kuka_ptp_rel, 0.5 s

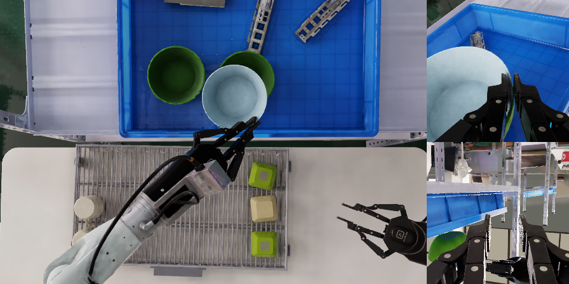R joints 69 -46 -54 39 -31 -75 158, 467 -74 329, 33 90 -29, -94 34 -2, 25. L joints -82 40 45 -65 55 46 -8, 635 129 472, 67 -69 -26, -74 -60 -30, 7. Camera 542 163 1366, 6 4 -100, 3 -100 -4

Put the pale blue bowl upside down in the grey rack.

R: GRIP(26.3)
L: PTP_REL {A1 0.97, A2 9.59, A3 -1.56, A4 13.79, A5 2.52, A6 0.42, A7 19.23}
L: GRIP(0.0)
